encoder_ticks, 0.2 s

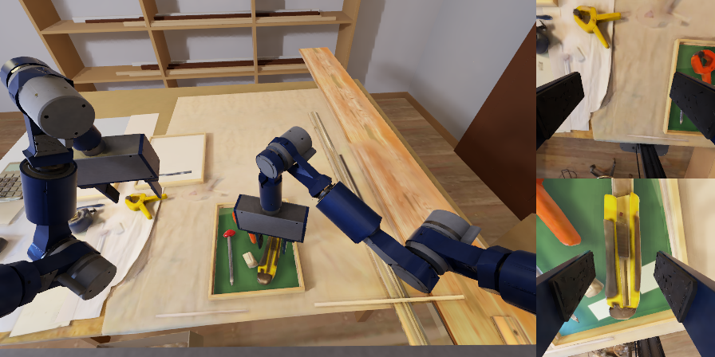R joints -41 110 49 -63 16 108 62, 465 -10 50, 8 -2 -100, -25 -97 0, 56. L joints -134 -97 122 -118 -12 146 -50, 498 291 220, 27 5 -96, 15 -99 -1, 85. Torso joints 682. Base. Head 0 46. Camera 117 -3 640, 71 0 -70, 0 -100 -1
1579,3298,2602,1332,2231,3281,2754,56,524,940,3440,705,1907,3715,1477,85,682,0,0,2048,2048,2571

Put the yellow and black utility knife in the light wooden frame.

1584,3251,2600,1229,2263,3345,2740,86,524,940,3440,705,1907,3715,1477,86,682,0,0,2049,2048,2571
